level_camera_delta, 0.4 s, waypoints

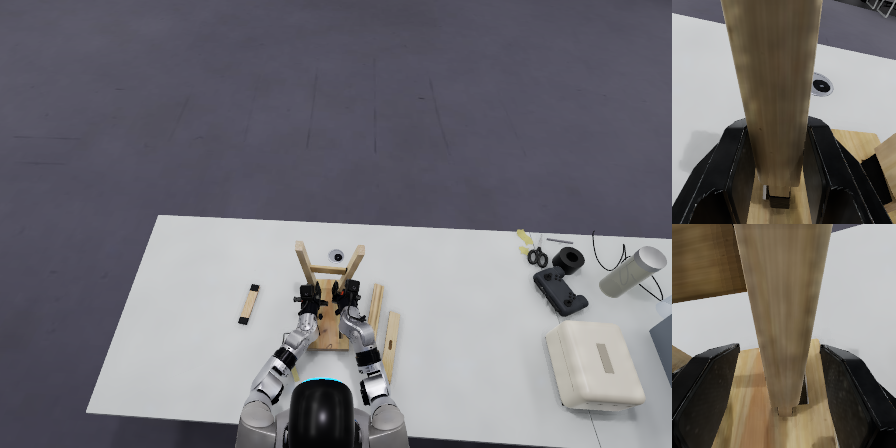R 52 1100 541, -9 45 89, 96 28 -5, 45. L -43 1128 554, 6 30 95, 98 -20 0, 21. Camera 1207, 2 82 57, 100 -3 0

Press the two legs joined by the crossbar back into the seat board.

R501505514499506496499 L500500500500500500479
